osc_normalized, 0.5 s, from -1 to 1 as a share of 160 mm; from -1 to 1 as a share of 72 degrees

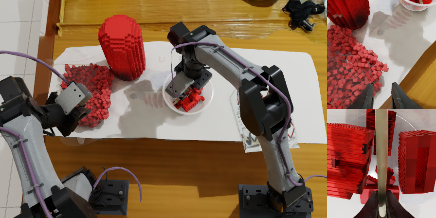R 349 -19 47, -6 -1 -100, 65 76 -5, 7. L 210 287 173, 44 -47 -77, -72 -69 1, 19. Camera -47 50 933, 33 2 -94, 4 -100 -1

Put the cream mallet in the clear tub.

[-0.004, -0.002, -0.029, 0.000, 0.000, 0.000, 1.00, 0.000, 0.000, 0.000, 0.000, 0.000, 0.000, 0.59]
